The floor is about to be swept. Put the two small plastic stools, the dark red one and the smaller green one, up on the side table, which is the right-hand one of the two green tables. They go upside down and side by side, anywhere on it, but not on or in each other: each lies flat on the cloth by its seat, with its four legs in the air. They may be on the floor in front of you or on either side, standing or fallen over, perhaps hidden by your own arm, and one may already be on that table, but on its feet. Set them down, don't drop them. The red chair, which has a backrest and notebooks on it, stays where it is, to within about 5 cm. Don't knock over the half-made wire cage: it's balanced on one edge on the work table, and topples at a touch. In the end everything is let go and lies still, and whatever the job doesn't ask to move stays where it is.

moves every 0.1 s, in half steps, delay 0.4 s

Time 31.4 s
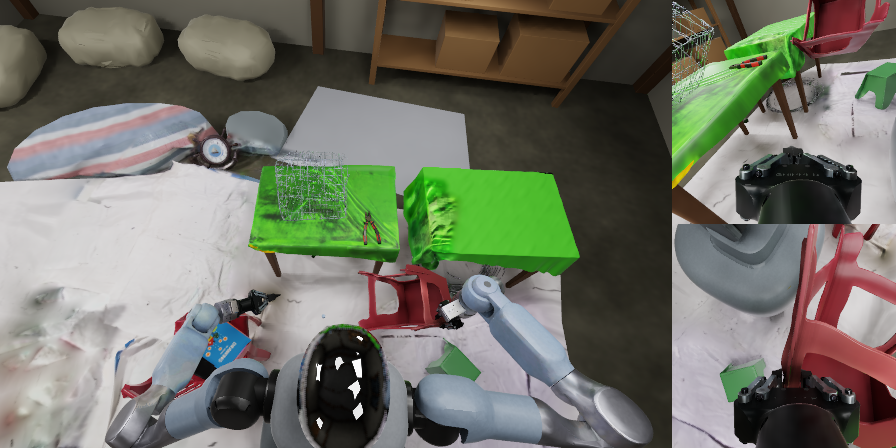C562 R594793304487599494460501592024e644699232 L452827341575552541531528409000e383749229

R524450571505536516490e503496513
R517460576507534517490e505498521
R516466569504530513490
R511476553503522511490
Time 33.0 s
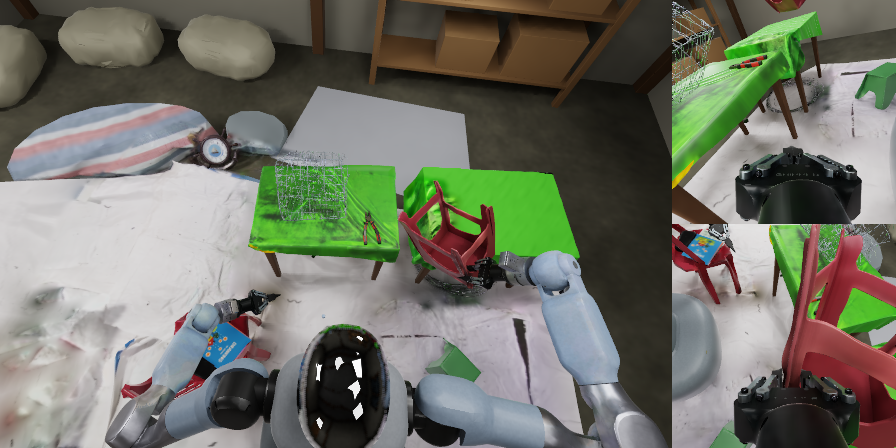C562 R604758343457585532538485591024e644696229 L452827341575552541531528409000e383749229

R511492562512520508490
R513504570513522509490
R513514565511522510490
R511526562510520507490
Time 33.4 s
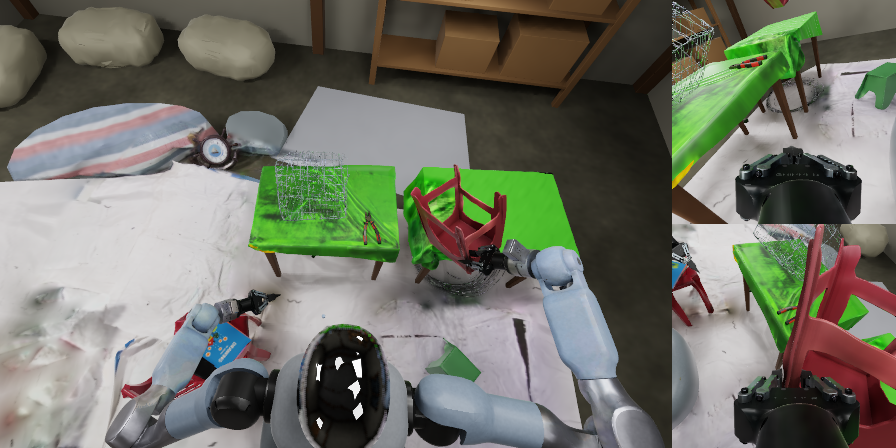C562 R605754354457580542551483584024e645698231 L452827341575552541531528409000e383749229

R513534563511518506490
R511538562510518507490
R508524540504510505490
R511524540505510503490
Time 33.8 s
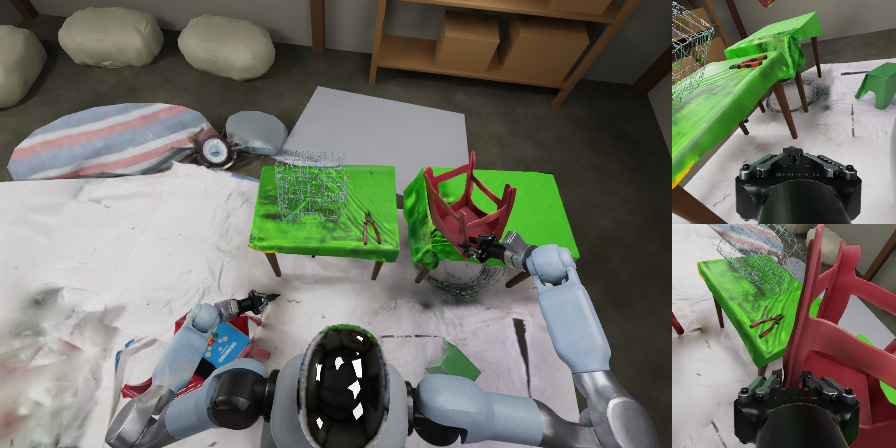C562 R607756368460573555564479574024e645701235 L452827341575552541531528409000e383749229

R515528557511516506490
R513538563511518506490
R508528538507510504490
R507524539507508504490
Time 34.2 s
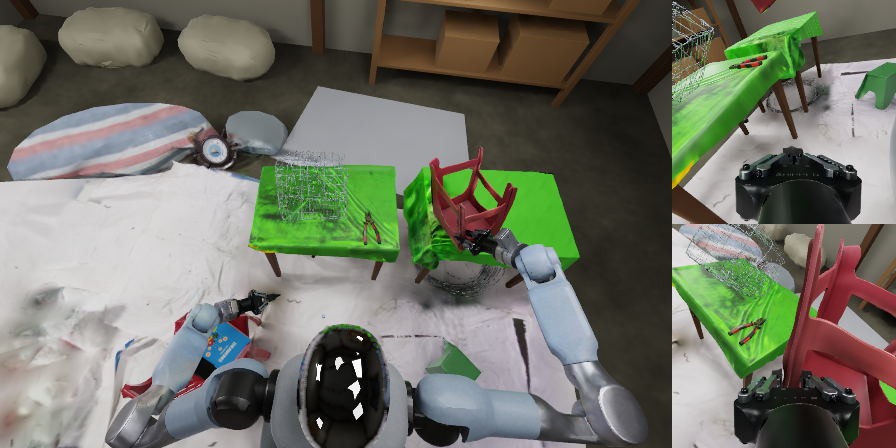C562 R609762380464568564573477565024e646706241 L452827341575552541531528409000e383749229

R515528557510514503490
R512538565511516506490
R509524539507510504490
R511524540508510502490
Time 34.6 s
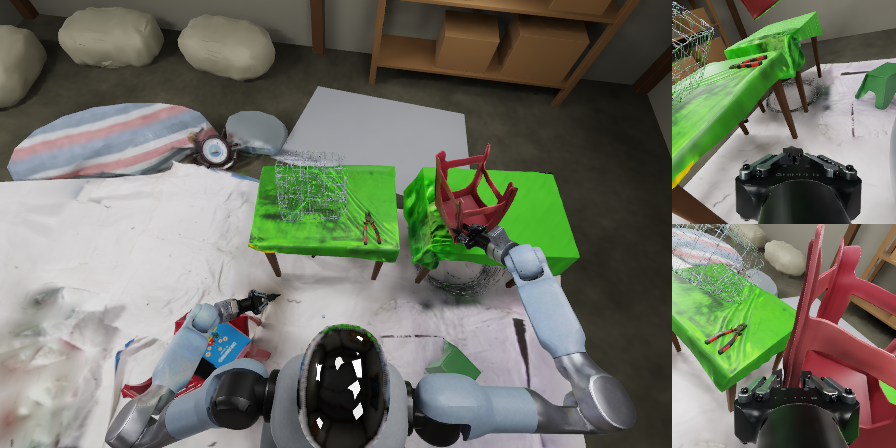C562 R610767388468564570578476558024e645711245 L452827341575552541531528409000e383749229

R515528557512512504490
R510536559511512506490e484558535
R514526539506510501490e489544521
R514516534506508501490
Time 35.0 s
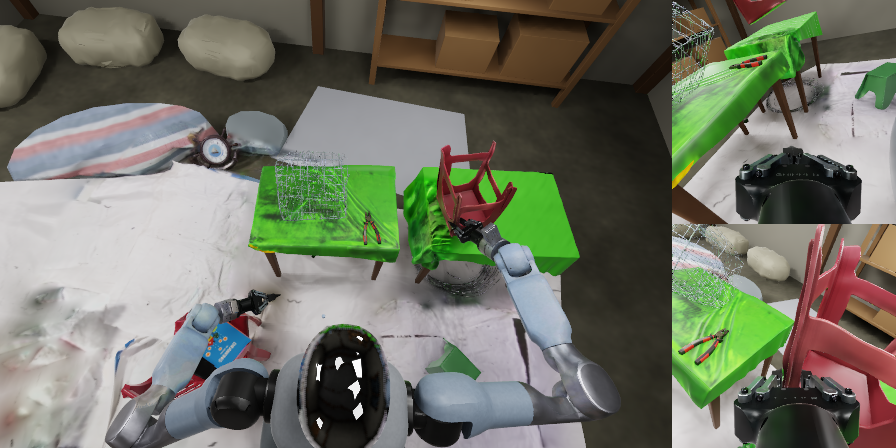C562 R612773398473558577583474549024e644718251 L452827341575552541531528409000e383749229

R515512537509508500490
R510516532508506502490
R509514525506504501490
R511512522504504500490
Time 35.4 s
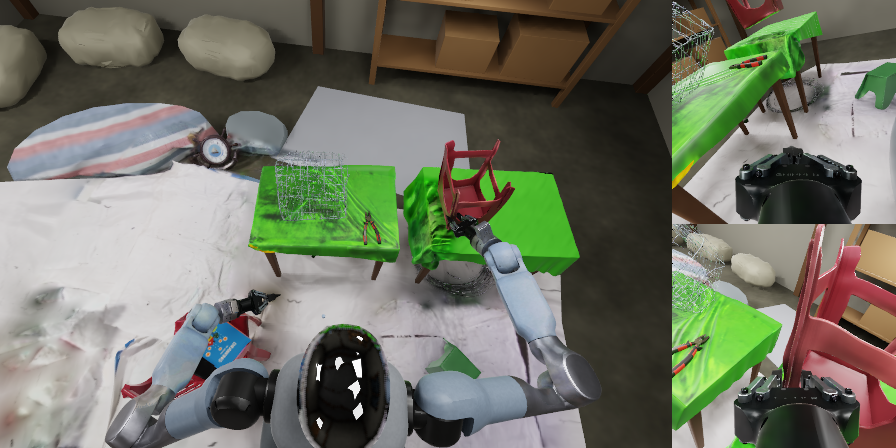C562 R613779407476554581587474543024e642726256 L452827341575552541531528409000e383749229

R509508518
R508506515503504499490
R507502517504504500490
R505502516
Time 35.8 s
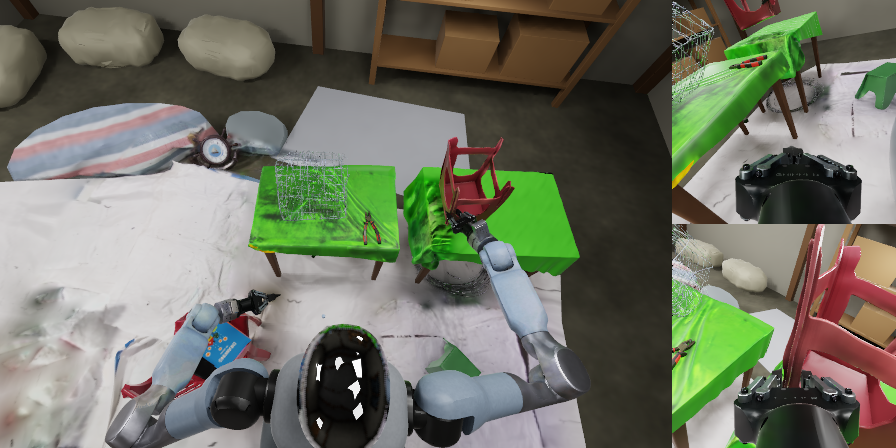C562 R614782412478550584588473539024e640730259 L452827341575552541531528409000e383749229

R506504514504504500490
R508500511
R504500505
R505498503
